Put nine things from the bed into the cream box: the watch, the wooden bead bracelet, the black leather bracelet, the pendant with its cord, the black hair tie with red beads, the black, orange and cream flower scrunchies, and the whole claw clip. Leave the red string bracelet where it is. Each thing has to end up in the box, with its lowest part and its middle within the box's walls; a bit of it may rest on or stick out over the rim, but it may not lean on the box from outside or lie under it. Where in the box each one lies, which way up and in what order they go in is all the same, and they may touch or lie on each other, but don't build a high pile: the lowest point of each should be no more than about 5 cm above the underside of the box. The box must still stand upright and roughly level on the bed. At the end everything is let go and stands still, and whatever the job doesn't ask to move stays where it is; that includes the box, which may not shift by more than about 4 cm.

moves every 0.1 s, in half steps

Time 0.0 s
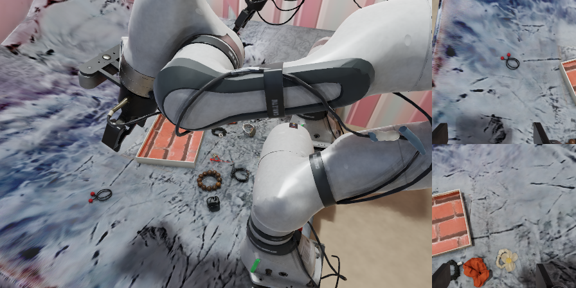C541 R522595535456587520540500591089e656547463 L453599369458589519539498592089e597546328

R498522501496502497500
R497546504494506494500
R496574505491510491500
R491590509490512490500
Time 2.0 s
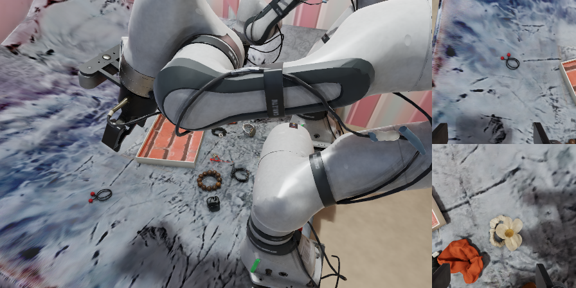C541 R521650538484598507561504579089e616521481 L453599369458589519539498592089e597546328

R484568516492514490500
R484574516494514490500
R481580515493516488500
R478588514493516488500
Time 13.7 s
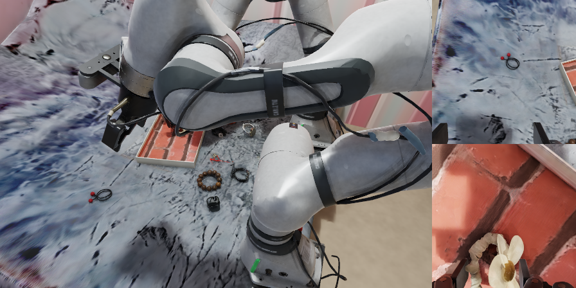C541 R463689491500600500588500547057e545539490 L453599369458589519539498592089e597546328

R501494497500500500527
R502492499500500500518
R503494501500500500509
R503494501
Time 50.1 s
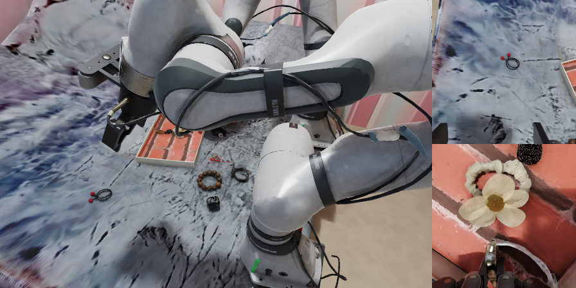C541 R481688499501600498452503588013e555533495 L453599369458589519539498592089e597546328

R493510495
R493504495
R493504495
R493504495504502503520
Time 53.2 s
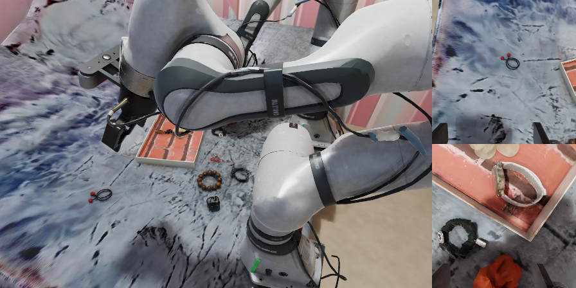C541 R502673509501600501459499591089e579522491 L453599369458589519539498592089e597546328

R576510526
R563508522
R549506518
R541502516
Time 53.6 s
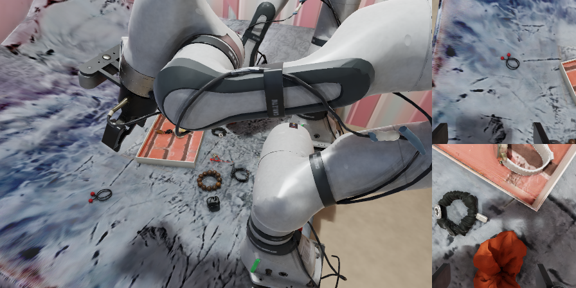C541 R512676512502600501460500591089e582521491 L453599369458589519539498592089e597546328

R531500515497500504500
R523500512
R517502511
R515504510
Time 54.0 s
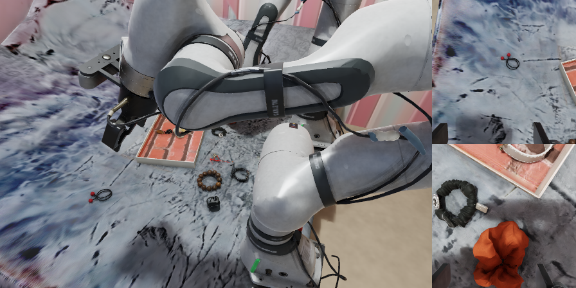C541 R515677513501600501461500592089e583521491 L453599369458589519539498592089e597546328

R515506510
R516508512
R513508511
R509506511
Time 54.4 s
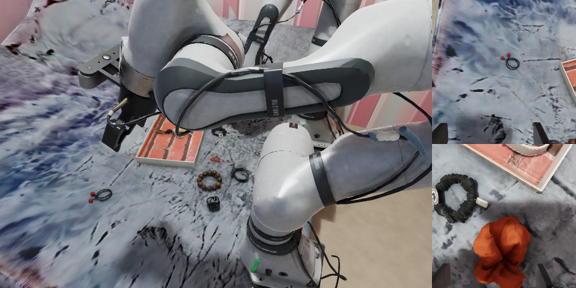C541 R517678513501600501461500592089e583521491 L453599369458589519539498592089e597546328

R505502509
R500502509
R500500509
R500500509
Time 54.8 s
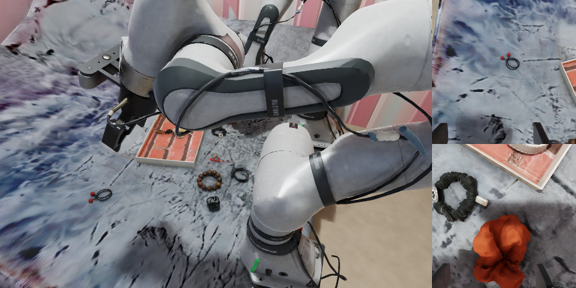C541 R517679513501600501460499592089e583521491 L453599369458589519539498592089e597546328

R501500506
hold
hold
hold
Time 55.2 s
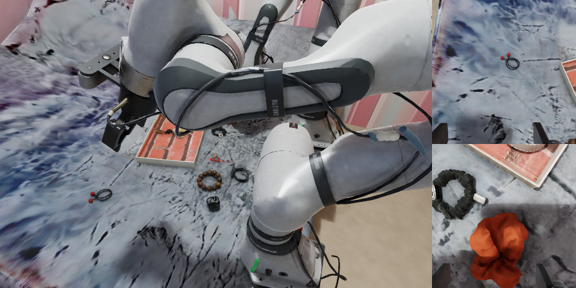C541 R517679515500600500460500592089e583521492 L453599369458589519539498592089e597546328

hold
hold
hold
hold
hold
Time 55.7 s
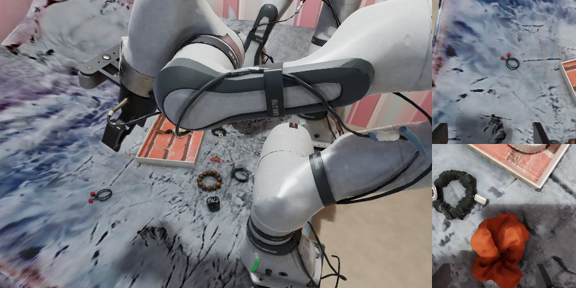C541 R517679514500600500459500591089e583521492 L453599369458589519539498592089e597546328

hold
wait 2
R495514503
R490526503
R492538502
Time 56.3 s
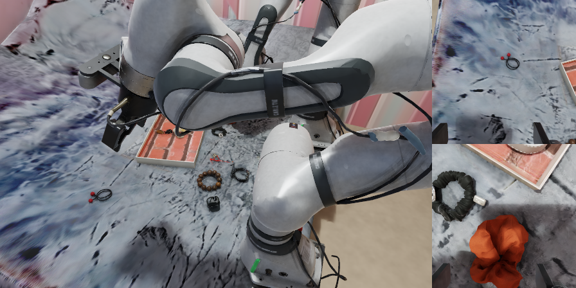C541 R517680514500600500459500591089e581521492 L453599369458589519539498592089e597546328

R492544502
R492546502
R493548504
R493542504
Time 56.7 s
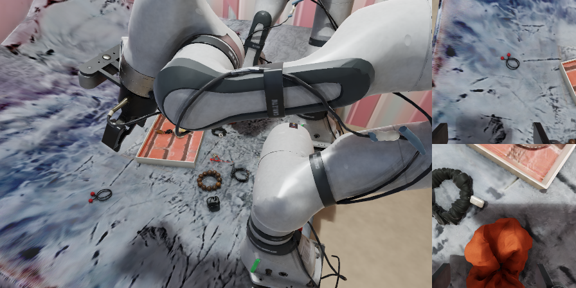C541 R517686514500600500460500591089e575523495 L453599369458589519539498592089e597546328

R493536504
R491526505
R491518505
R491512505
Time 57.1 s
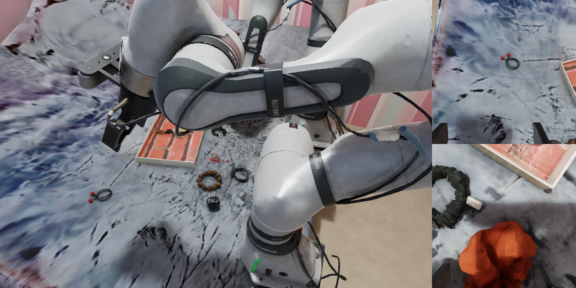C541 R517690514500600499460501591089e570525497 L453599369458589519539498592089e597546328

R494506506
R494504506500500500482
R494502506500500500482
R494500506500500500467
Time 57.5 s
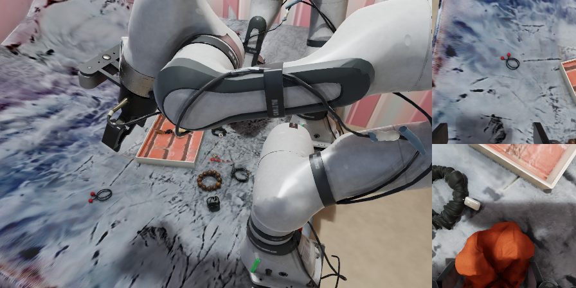C541 R517690514500600499460501592072e569526497 L453599369458589519539498592089e597546328

R495500503502500499477
R497500502502500499467
R498502501502500499477
R500502500502500499460
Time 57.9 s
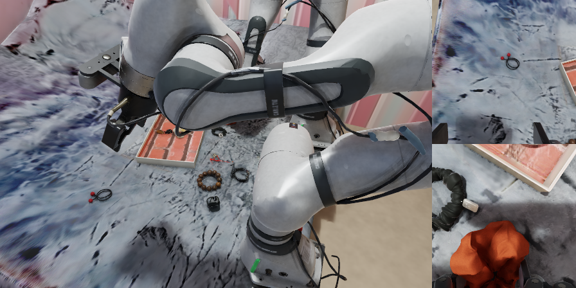C541 R516690514500600499459500591058e569526497 L453599369458589519539498592089e597546328

R500502500500502500460
R500500500500502500460
hold
R500488500
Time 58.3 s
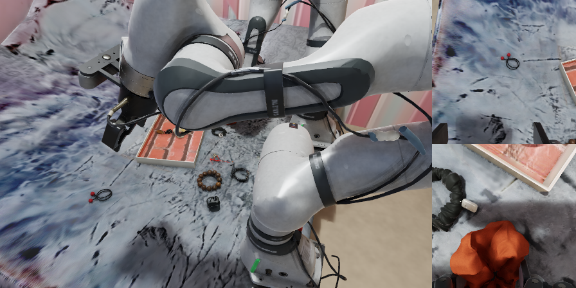C541 R516690514500600499460500592058e568526498 L453599369458589519539498592089e597546328

R500474500
R496448500
R495424498
R476398495
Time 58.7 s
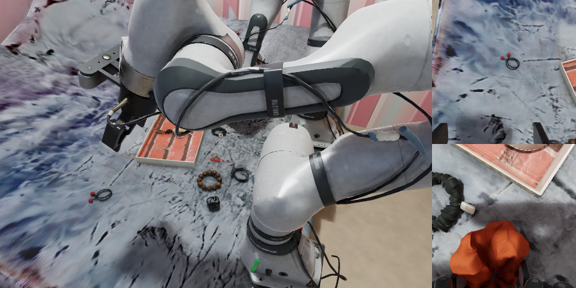C541 R514686515500600500460500592057e572524496 L453599369458589519539498592089e597546328

R460380490
R467404486
R483434482
R501466481
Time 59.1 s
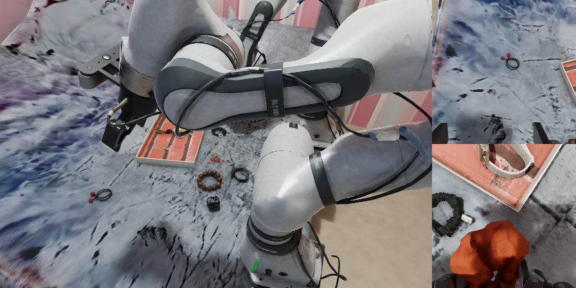C541 R509675516499600501459498591057e582521492 L453599369458589519539498592089e597546328

R510486481
R513492482
R511492483
R508490486
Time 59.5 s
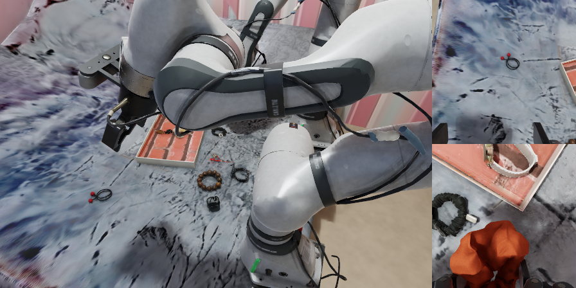C541 R509674515500600500460500592057e583521491 L453599369458589519539498592089e597546328

R507490492
R505492497
R504496500
R505498502
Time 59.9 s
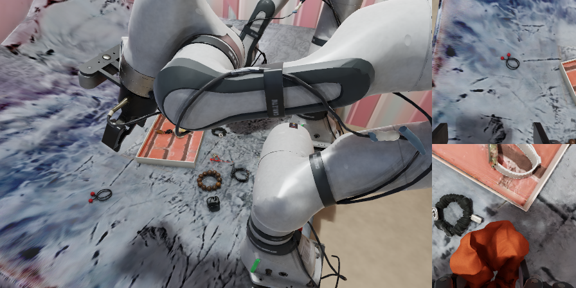C541 R510673514500600499461500592057e584521490 L453599369458589519539498592089e597546328

R504500503
hold
R499502503500498500460
R499502503500498500460
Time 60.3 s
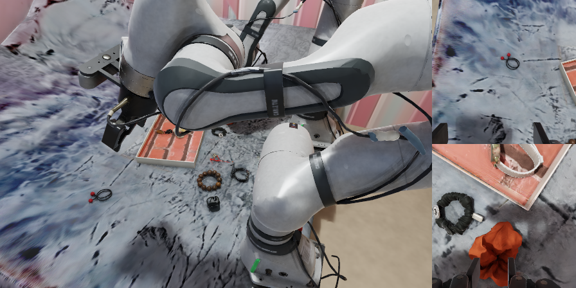C541 R510673513500600499460500592029e585520490 L453599369458589519539498592089e597546328

R499502503500500500466
R500500500500500500476
R500500500500500500485
R500500500500500500495
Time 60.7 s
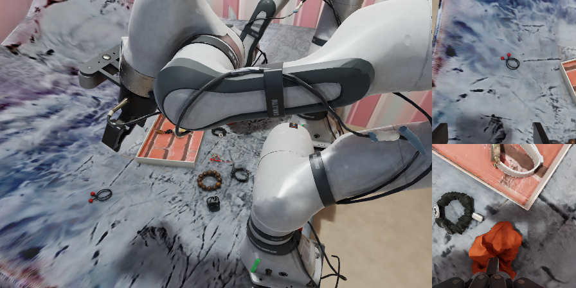C541 R510673514500600499460500591000e585520490 L453599369458589519539498592089e597546328

hold
hold
R506506499500510500540
R513514499500522500540
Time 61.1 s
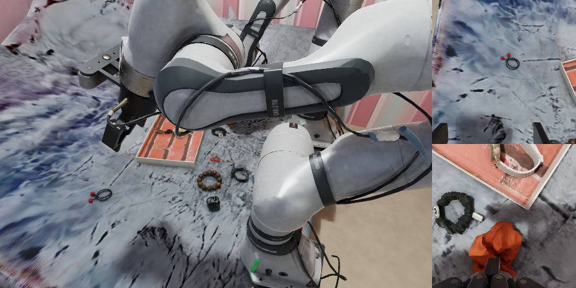C541 R511673514500600499461501592008e585520490 L453599369458589519539498592089e597546328

R515520498502532499540
R513522499503534501540
R506520499504530503540
R500522500504522503540
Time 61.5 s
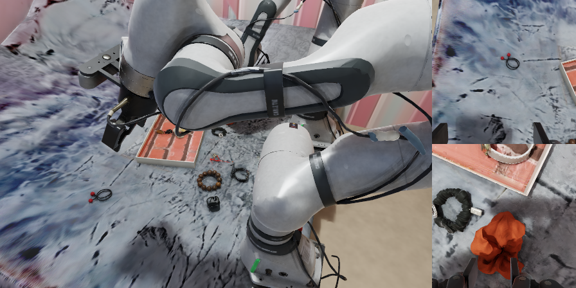C541 R514675513501600499473502596044e585521490 L453599369458589519539498592089e597546328

R496526500504516503540
R494528501504512503540
R494532501504508503532
R492526502504506503523
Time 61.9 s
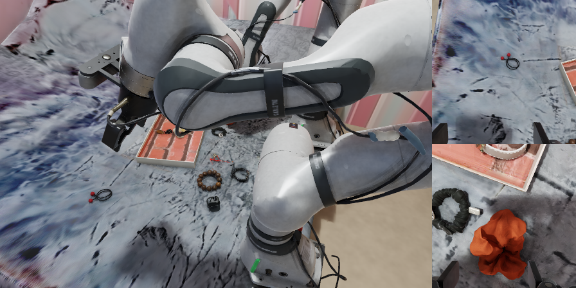C541 R515677513501600499477502597080e583521491 L453599369458589519539498592089e597546328

R492522502504506503514
R489516501504504503505
R488512502504504503500
R488512502
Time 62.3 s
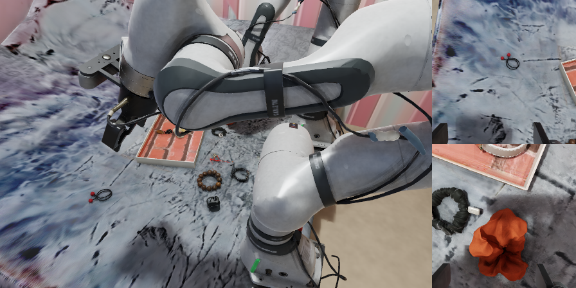C541 R515678513501600499478502598089e582521491 L453599369458589519539498592089e597546328

R488510502504504503500
R490510503
R495508503
R495506503
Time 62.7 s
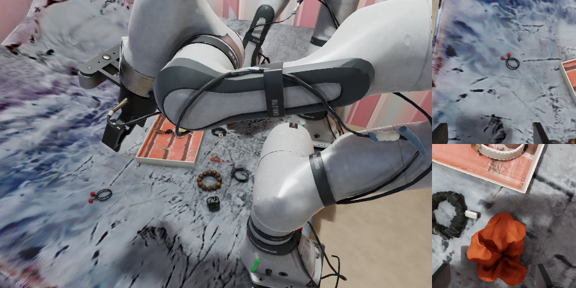C541 R514679513500600500479500598089e581521492 L453599369458589519539498592089e597546328

R497502502
R497498502
R497496502
R498496501
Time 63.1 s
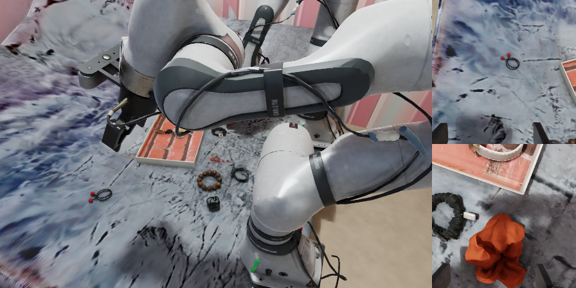C541 R513679513500600500480500598089e580522492 L453599369458589519539498592089e597546328

hold
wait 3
R503510501
R502522503
R502532503
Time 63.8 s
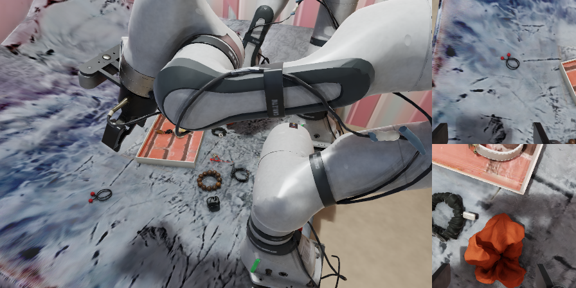C541 R514680514500600500479500598089e579522493 L453599369458589519539498592089e597546328

R499542503
R497546502
R495548503
R493542504
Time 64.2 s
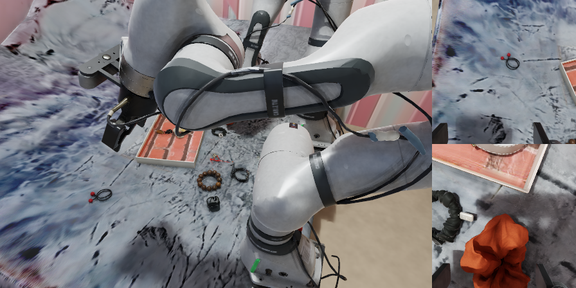C541 R514685513501600500479500598089e574523495 L453599369458589519539498592089e597546328

R494536506
R495528507
R495522507
R495514507
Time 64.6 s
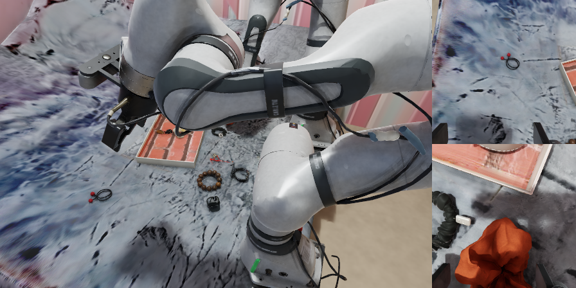C541 R514689513501600500479501598089e569525497 L453599369458589519539498592089e597546328

R495510507
R497506506501500502482
R497504506501500502482
R498504508501500502467
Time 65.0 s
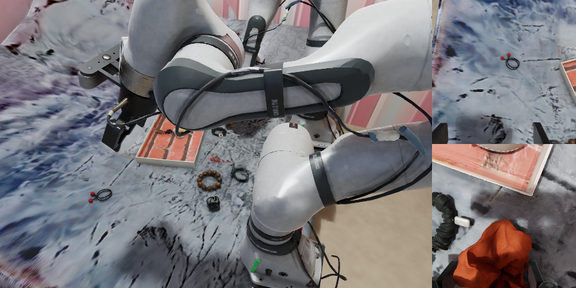C541 R513690513501600500479501598072e568526498 L453599369458589519539498592089e597546328

R498504508501500502477
R498504505501500502467
R499504503501500502477
R502504499500498500460
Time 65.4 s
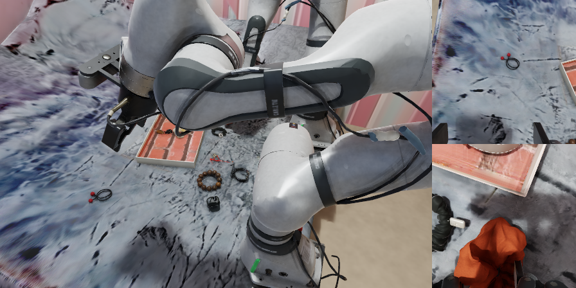C541 R513689514500600500479500598047e568526498 L453599369458589519539498592089e597546328

R503504498500500500460
R503504498500500500460
R503504498500500500460
R503492498
R503480496
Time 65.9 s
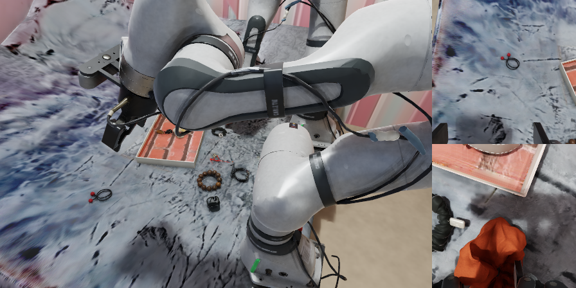C541 R513689514500600500479500598047e568526498 L453599369458589519539498592089e597546328

R498454497
R495430496
R477404492499500498460
R461384487497500499464
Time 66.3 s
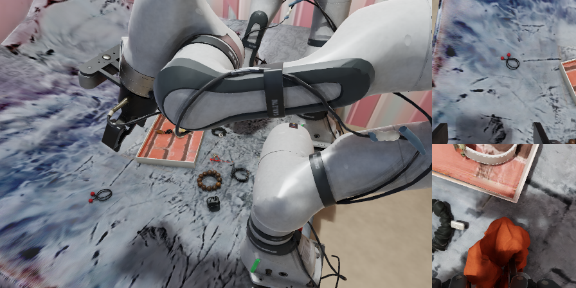C541 R510683515500600501480499598035e574524495 L453599369458589519539498592089e597546328

R468404483497498499465
R483432482497498499465
R503464480496496497490
R512484480495498496490
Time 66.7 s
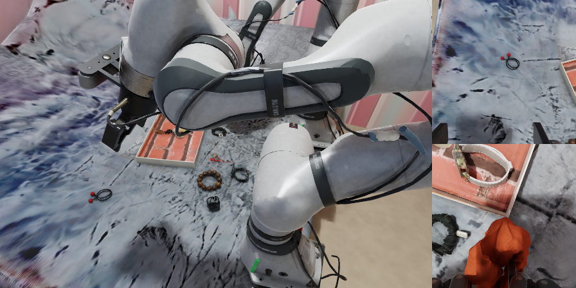C541 R505674516498600502480497598034e581521492 L453599369458589519539498592089e597546328

R514490481495498496490
R513490482494498497490
R509490483495498498490
R506490490
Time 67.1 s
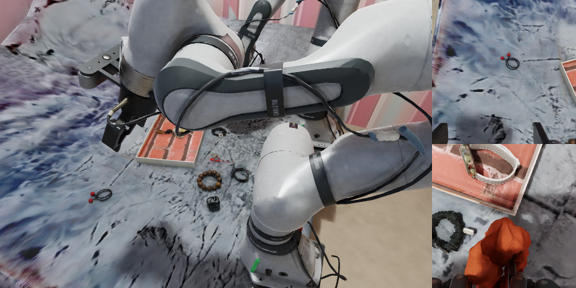C541 R506674514500600500479500598034e581521491 L453599369458589519539498592089e597546328

R504492495
R505496497
R504498500
hold
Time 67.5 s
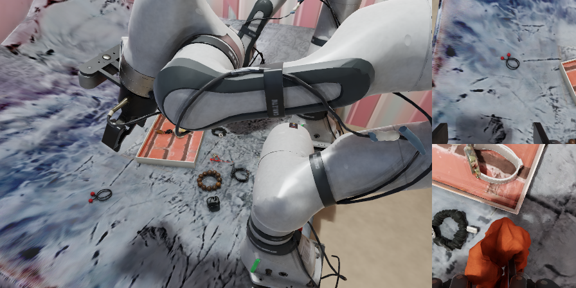C541 R507672513500600500479500598034e583521491 L453599369458589519539498592089e597546328

hold
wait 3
R479490500500496500490
R460476497500494500490
R431472495500490500490
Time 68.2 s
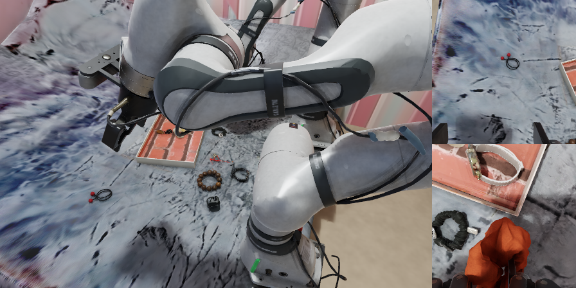C541 R505671513499600500477500597034e583521490 L453599369458589519539498592089e597546328

R409472493502486499490
R398480493501486497490
R391494494501484497490
R389506498500484496490
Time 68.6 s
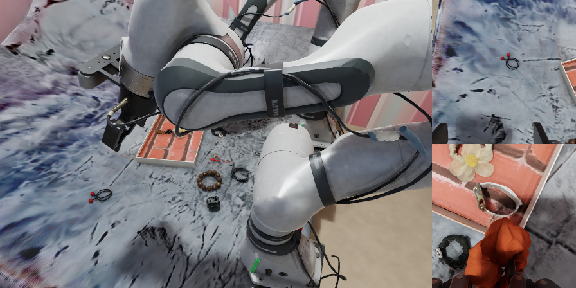C541 R494666511498600500472500596034e581521490 L453599369458589519539498592089e597546328

R388516500502484495490
R409520505502486495490
R407524506503486494490
R405524507503484494490
